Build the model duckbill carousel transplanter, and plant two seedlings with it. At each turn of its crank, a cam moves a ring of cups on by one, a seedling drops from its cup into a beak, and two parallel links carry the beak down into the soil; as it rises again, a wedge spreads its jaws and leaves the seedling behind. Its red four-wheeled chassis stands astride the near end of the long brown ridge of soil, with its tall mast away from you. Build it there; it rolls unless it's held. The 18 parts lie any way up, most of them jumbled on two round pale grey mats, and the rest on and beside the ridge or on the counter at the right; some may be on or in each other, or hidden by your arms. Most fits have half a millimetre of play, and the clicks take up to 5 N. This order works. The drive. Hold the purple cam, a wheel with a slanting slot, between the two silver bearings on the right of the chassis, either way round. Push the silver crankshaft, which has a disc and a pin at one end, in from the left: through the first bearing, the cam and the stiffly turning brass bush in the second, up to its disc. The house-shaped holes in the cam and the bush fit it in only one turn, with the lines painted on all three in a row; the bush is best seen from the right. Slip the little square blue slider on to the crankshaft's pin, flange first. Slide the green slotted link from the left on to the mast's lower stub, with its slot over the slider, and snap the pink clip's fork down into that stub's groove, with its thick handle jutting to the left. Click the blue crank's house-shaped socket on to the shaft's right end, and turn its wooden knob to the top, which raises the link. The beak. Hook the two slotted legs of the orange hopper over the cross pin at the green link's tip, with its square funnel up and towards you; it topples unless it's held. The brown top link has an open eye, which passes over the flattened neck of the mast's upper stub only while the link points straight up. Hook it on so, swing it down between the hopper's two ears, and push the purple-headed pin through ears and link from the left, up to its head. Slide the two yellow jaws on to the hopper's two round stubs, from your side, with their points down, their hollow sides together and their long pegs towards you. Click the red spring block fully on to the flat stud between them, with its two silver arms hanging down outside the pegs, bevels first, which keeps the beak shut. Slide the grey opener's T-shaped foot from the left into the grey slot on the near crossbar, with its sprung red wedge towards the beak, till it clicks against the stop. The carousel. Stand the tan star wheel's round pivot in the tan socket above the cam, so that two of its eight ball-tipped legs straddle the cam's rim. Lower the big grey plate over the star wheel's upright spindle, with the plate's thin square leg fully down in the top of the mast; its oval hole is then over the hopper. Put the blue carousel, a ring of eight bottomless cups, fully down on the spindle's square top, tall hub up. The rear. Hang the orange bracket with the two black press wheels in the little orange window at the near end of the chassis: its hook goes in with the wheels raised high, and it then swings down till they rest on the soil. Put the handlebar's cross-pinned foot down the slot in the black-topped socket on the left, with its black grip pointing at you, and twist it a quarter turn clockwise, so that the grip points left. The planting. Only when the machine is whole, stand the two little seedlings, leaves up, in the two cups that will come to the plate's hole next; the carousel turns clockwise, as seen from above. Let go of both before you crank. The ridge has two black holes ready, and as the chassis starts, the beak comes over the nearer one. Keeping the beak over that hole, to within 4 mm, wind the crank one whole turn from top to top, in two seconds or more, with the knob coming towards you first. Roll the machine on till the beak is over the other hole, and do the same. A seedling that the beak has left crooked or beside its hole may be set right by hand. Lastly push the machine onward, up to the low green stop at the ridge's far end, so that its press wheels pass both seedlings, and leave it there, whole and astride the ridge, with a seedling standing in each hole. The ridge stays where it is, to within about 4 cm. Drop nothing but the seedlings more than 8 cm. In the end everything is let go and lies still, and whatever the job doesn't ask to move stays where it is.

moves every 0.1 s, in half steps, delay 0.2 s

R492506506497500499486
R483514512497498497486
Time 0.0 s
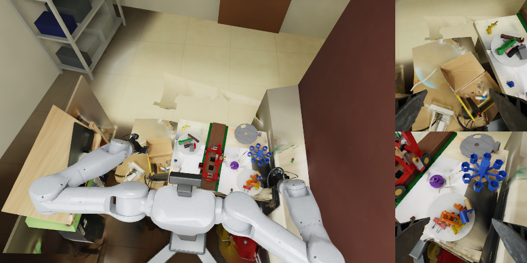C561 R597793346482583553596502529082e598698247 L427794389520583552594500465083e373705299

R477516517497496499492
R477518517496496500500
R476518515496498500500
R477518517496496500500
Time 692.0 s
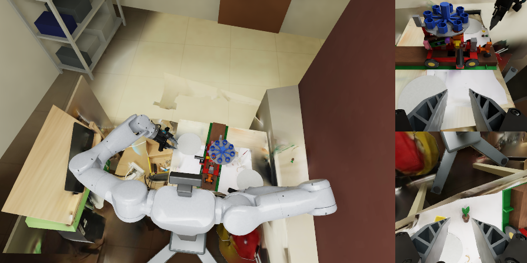C561 R558828331486594530412474540027e610704300 L477791386570571487482500402028e386734334

R482510499483490481500e483522580
R484516494484486483500
R489514496488488488500
R495512498493494494500
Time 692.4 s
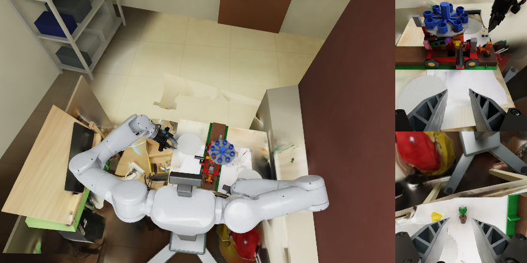C561 R556829333500598519407493535027e610711306 L477791386570571487482500402028e386734334

R498510501
R500510500499498498500
R497510499
R497510499
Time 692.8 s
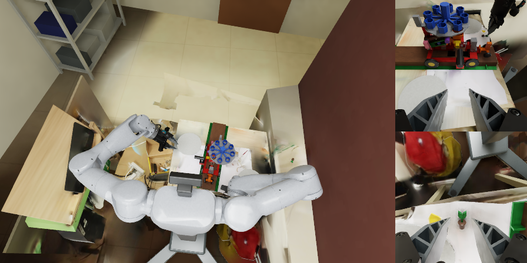C561 R556831333504599515405499532027e607712315 L477791386570571487482500402028e386734334

R498508501
R498506501
R498506501497498499500
R497506499
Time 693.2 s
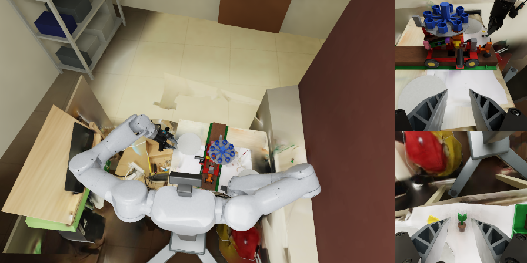C561 R556833333504599515405499531027e606713317 L477791386570571487482500402028e386734334

R498506501
R499506498
R497506499
R497506499
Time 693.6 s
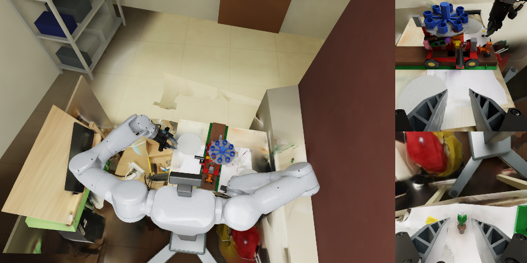C561 R556834334505599514405500531027e605714319 L477791386570571487482500402028e386734334

R498506501
R498506501
R498506501
R497506499
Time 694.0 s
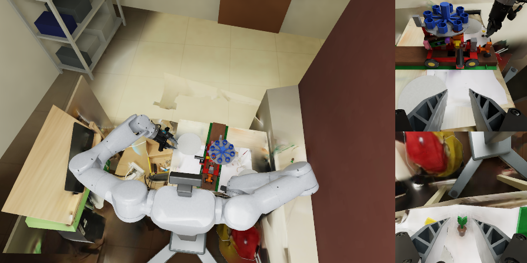C561 R556835334505599514405500531027e605714319 L477791386570571487482500402028e386734334

R497504499
hold
R497500499500500500495
R497500499500500500495
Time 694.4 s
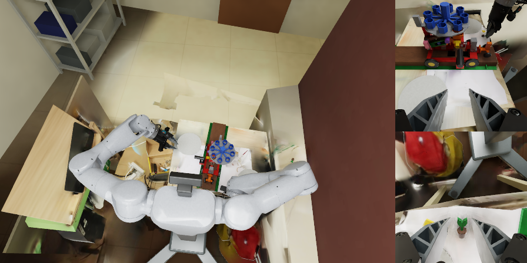C561 R556836334505599514405500531027e605715320 L477791386570571487482500402028e386734334

R497500499500500500494
R500500500500500500494
R500500500500500500494
R500500500500500500494
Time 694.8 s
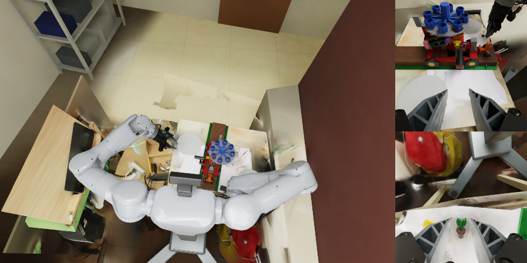C561 R556836334505599514405500531021e604715320 L477791386570571487482500402028e386734334

R500500500500500500494
R500500500500500500494
R500500500500500500495
R500500500500500500495
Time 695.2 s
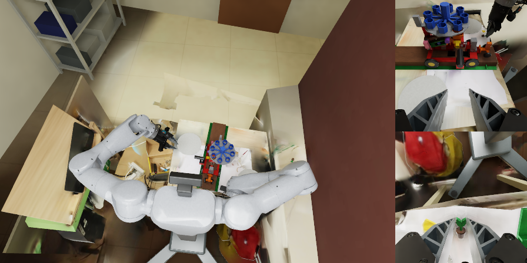C561 R556836334505599514405500531013e604715320 L477791386570571487482500402028e386734334

R500500500500500500495
R500500500500500500495
R500500500500500500507
hold
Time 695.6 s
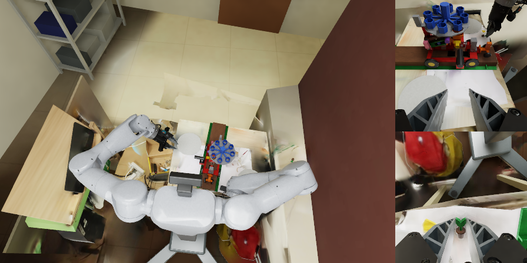C561 R556836334505599514405500531012e604715320 L477791386570571487482500402028e386734334

hold
hold
R502474499500502500500
R501450497498504501500
R504462494494518507500
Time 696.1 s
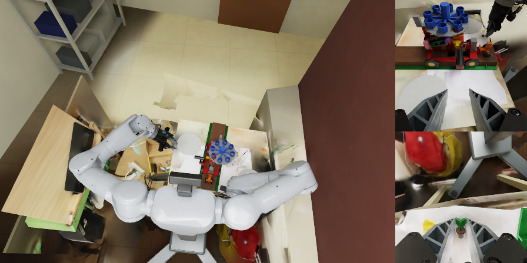C561 R556835334505599514405500531012e605715319 L477791386570571487482500402028e386734334

R507488492490530511500
R508492488488536512500
R505484491488536512500
R499474492489534514500e516498438
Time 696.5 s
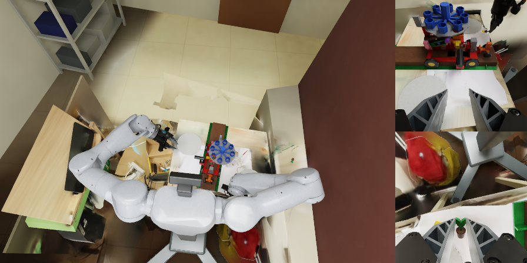C561 R556830330501600506410498544012e609712310 L477791386570571487482500402028e386734334

R496466495489534514500e516504427
R489464496489534516500
R482466499493534518500
R477468504494534520500
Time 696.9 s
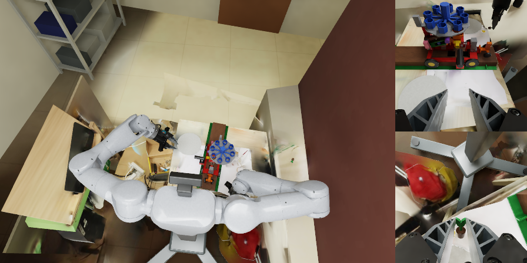C561 R556825327492600496424496565012e612713297 L477791386570571487482500402028e386734334

R472468506493534523500
R473468512495534522500
R472468517496534521500
R471470519497532523500
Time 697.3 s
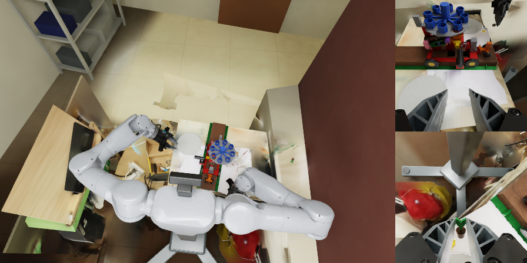C561 R551818326476597493442492581012e612720281 L477791386570571487482500402028e386734334

R472470521497532523500
R474470525497532523500
R474470529497532523500
R475472533498532525500
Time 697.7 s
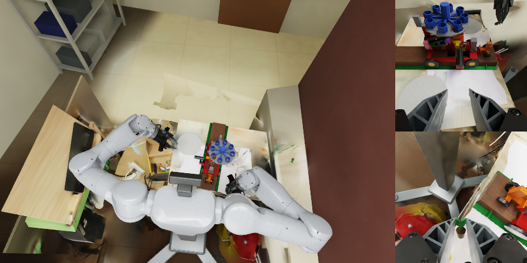C561 R544812329459591497464487592012e610727271 L477791386570571487482500402028e386734334

R475470537500532524500
R479470540500530524500
R479470542501530526500
R483472545503530525500
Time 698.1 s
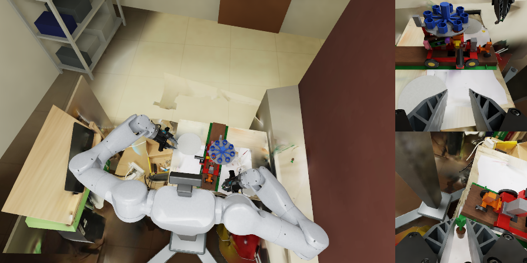C561 R538806335443582505487485598012e607732265 L477791386570571487482500402028e386734334

R485470544502530528500
R488470547502530528500
R493472549503530527500
R495472548503528527500
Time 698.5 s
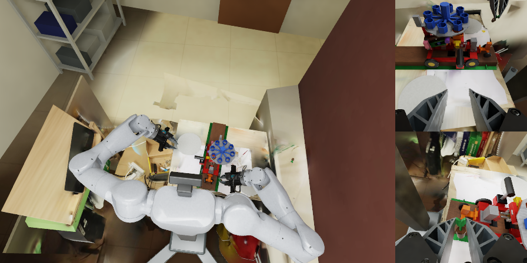C561 R534799344431570519511484598012e604737261 L477791386570571487482500402028e386734334

R498470549503528527500
R503470551505528526500
R505470550506528528500
R507478541504522523500
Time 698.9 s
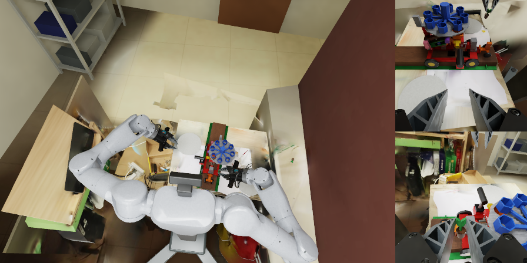C561 R533793354424555535533487593012e601743258 L477791386570571487482500402028e386734334

R509484531503518516500e491514495
R510486526504514514500
R507490521501512513500
R505494515501508508500
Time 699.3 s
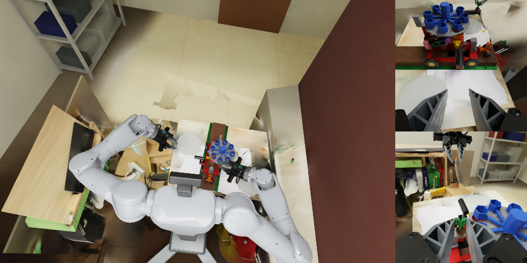C561 R534788361423542548549490587012e597748256 L477791386570571487482500402028e386734334

R506494513501508508500
R507492516502510510500
R507494516502510510500
R507494515501508508500
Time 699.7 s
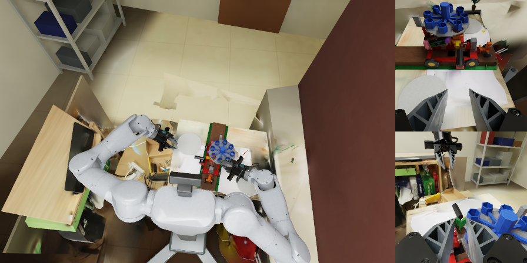C561 R535787364423537553555493584012e596749255 L477791386570571487482500402028e386734334

R507494515501508508500
R506494513503508507500
R505494511502506505500
R504496509500504504500
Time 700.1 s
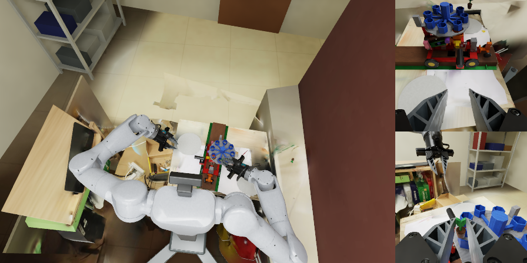C561 R537785367425532558559496580012e594751255 L477791386570571487482500402028e386734334

R501502508502504504500
R501506506
R498506505501502502500
R498506505
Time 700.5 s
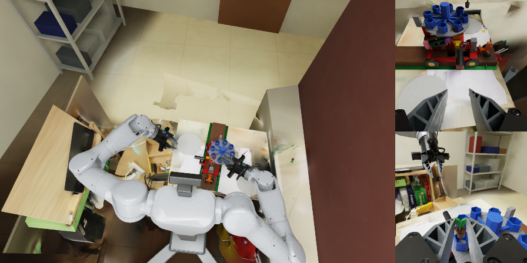C561 R537785369425529560562497579012e593753254 L477791386570571487482500402028e386734334

R498506505501502502500
R500504504
R500504504501502502500
R500504504
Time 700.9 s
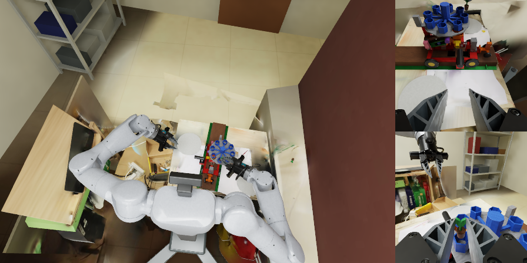C561 R536786369426528561563498578012e593754255 L477791386570571487482500402028e386734334

R500506504501502502500
R500506504
R500506504501502502500
R498504505
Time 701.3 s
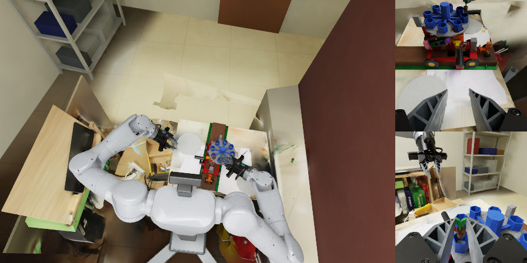C561 R536787370426527561563498577012e592755255 L477791386570571487482500402028e386734334

R498504505501502502500
R500504504
R500504504
hold
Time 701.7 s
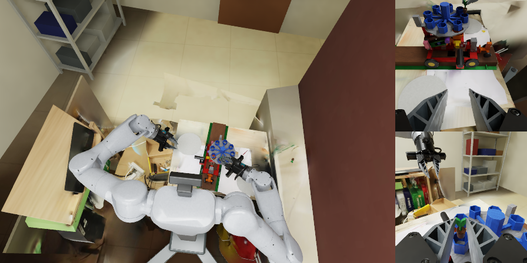C561 R536788371426526562564499577012e592755255 L477791386570571487482500402028e386734334

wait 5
R500502500
R500506500
R500506500
R500506500
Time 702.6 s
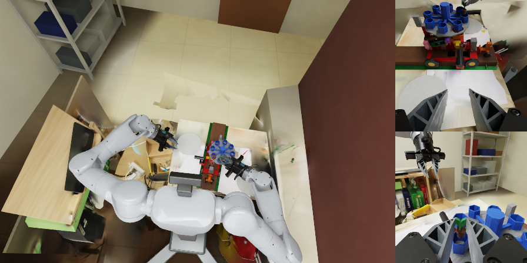C561 R536789371426526562564499577012e592756256 L477791386570571487482500402028e386734334

R500506500
R500506500
hold
R500504500
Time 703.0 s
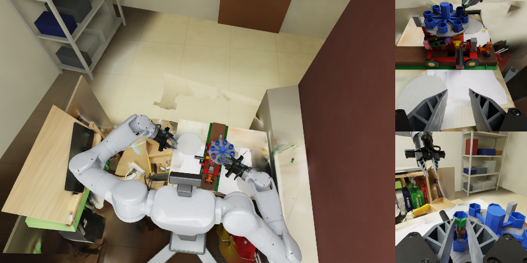C561 R536790371426526562564499577012e591756256 L477791386570571487482500402028e386734334

R500504500
R500506500499502503500
R500506500
R500506500
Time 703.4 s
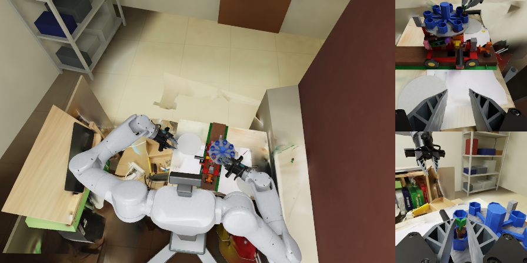C561 R536791371426526563564499576012e591757256 L477791386570571487482500402028e386734334

R500504500
R500504500
R500506500
R500506500
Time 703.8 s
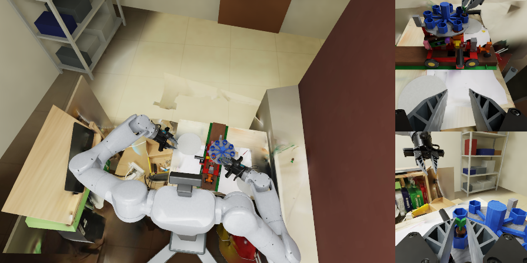C561 R536792371426525563565500576012e591757256 L477791386570571487482500402028e386734334

R500506500
R500506500
R499504498
R499504498
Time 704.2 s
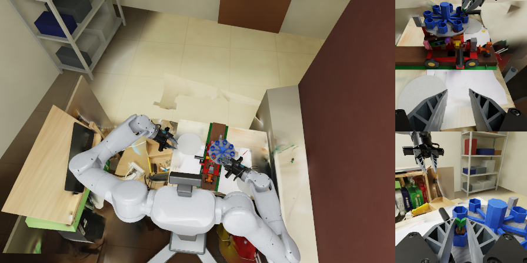C561 R536793371427525563565500576012e591758256 L477791386570571487482500402028e386734334

R499504498
R500506500
R498506501
hold
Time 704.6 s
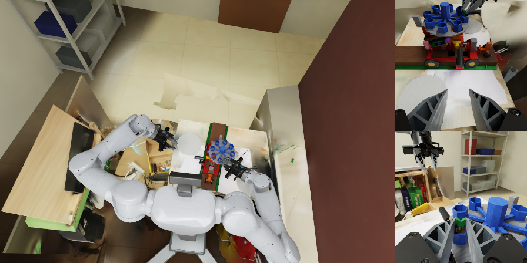C561 R536794371427525563565500576012e590758256 L477791386570571487482500402028e386734334

hold
hold
hold
R500500500500500500514
R500500500500500500509
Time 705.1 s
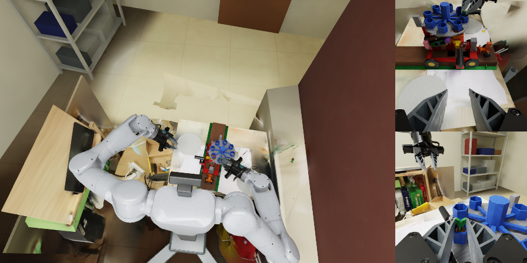C561 R536794371426525563565500576012e590758256 L477791386570571487482500402028e386734334

hold
hold
hold
hold
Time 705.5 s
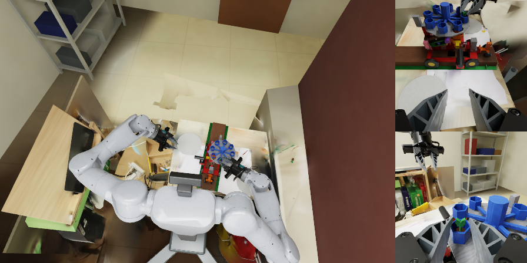C561 R536794371426525563565500576022e590758256 L477791386570571487482500402028e386734334

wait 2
R509496491
R519494483
R521494479
R521494478
R516496482
R518500487500498496500
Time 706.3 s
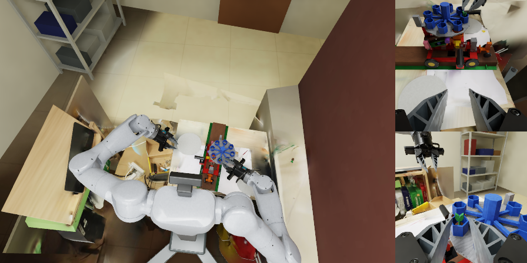C561 R539793369427525563565499576021e590756254 L477791386570571487482500402028e386734334

R524500489500496491500
R528502490500494489500
R530502489500494491500
R531502491502496490500
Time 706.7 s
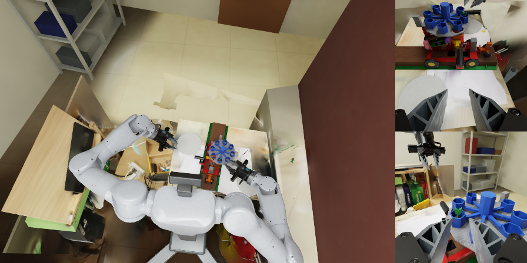C561 R543793366427527562564497577021e591753252 L477791386570571487482500402028e386734334

R524502494500496491500
R523506496500494489500e518480507
R528508498502494484500
R530508500501492482500
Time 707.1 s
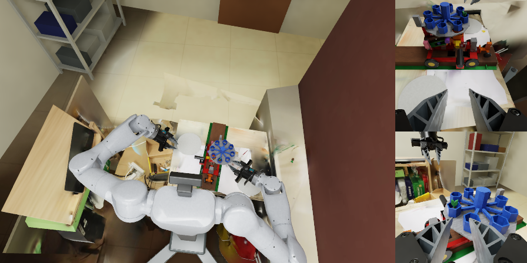C561 R549793365426531560561492579021e593751252 L477791386570571487482500402028e386734334

R529506500502492484500
R521504502501494488500
R521504502501494488507
R527506501502492486507
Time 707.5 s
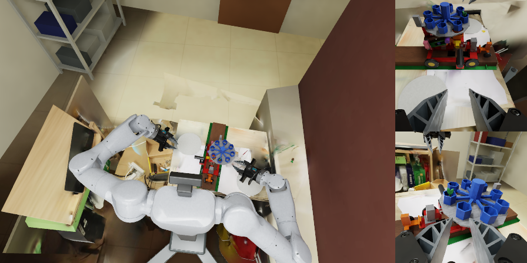C561 R554794365428538557556485581021e597747254 L477791386570571487482500402028e386734334

R530504504503492483500
R530504504503492483500
R521502502501494488500
R523504503501494488500
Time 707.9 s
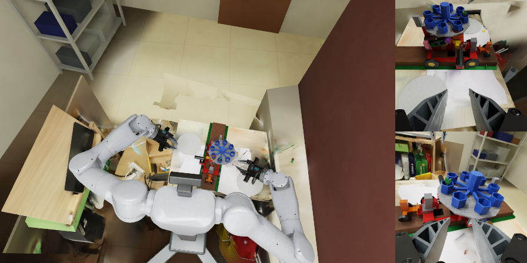C561 R559796365429545555550478584028e599745256 L477791386570571487482500402028e386734334

R525504502502492484500
R530504504503492483500
R530504504503492483500
R523504503501494488500
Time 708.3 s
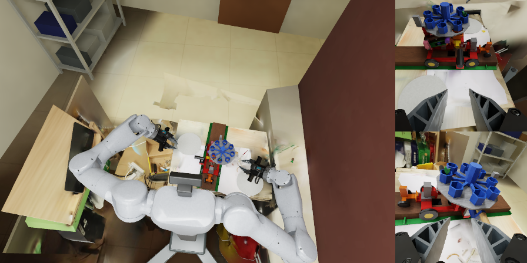C561 R564797366431551552544472585028e601743258 L477791386570571487482500402028e386734334

R521502504501494488500
R525504502502494484500
R529502502503492483500
R529504502502492484500e515478513
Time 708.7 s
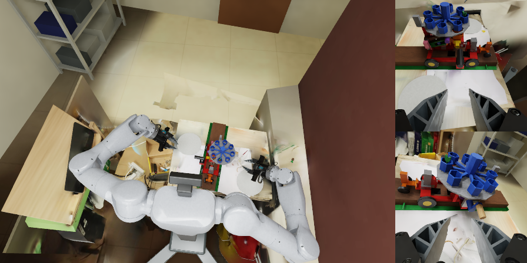C561 R569798366434556550537467587028e603741260 L477791386570571487482500402028e386734334

R522506501500494489500e512480512
R521506502501494488500
R527508501502494484500
R529504502502492484500
